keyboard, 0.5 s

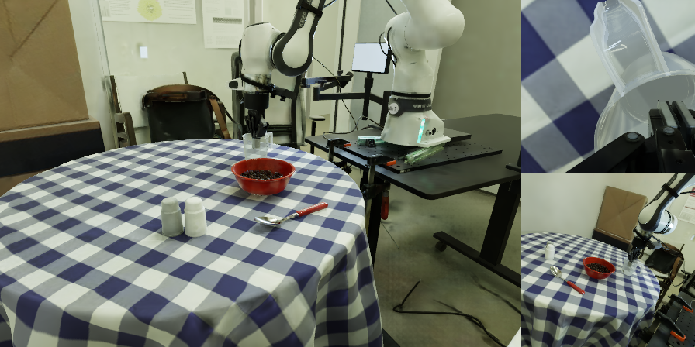R -15 290 976, -1 100 0, 44 0 -90, 6. Camera 347, 0 37 93, 100 0 0

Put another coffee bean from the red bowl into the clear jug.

> d1 r60 s5 z11
